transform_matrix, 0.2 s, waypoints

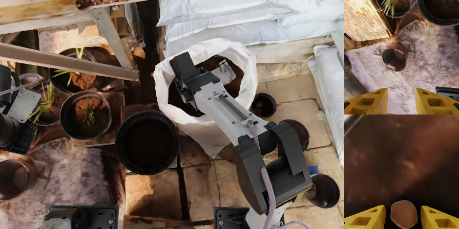R 429 -135 184, 43 -37 -82, -82 -54 -19, 33. L 230 334 390, 7 40 -92, -25 -88 -40, 25. Camera 166 -21 881, 22 1 -97, 1 -100 -1
right matrix: 0.378 -0.820 0.430 0.429 -0.755 -0.542 -0.369 -0.135 0.536 -0.185 -0.824 0.184; gripper: 0.033
left matrix: 0.967 -0.245 0.066 0.230 -0.251 -0.884 0.395 0.334 -0.038 -0.399 -0.916 0.390; gripper: 0.025

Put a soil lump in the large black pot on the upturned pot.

right matrix: 0.378 -0.820 0.430 0.428 -0.755 -0.542 -0.369 -0.135 0.536 -0.185 -0.824 0.184; gripper: 0.012
left matrix: 0.967 -0.245 0.066 0.230 -0.251 -0.883 0.396 0.334 -0.039 -0.400 -0.916 0.390; gripper: 0.026
